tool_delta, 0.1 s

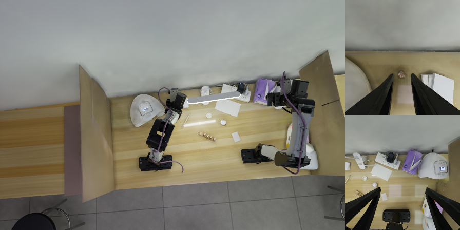R 538 1118 356, -3 90 44, 100 0 9, 90. L 8 1387 422, -9 79 61, 99 1 13, 34. Camera 1423, 0 97 23, 100 0 0

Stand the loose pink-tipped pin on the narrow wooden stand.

L500502509498500501499
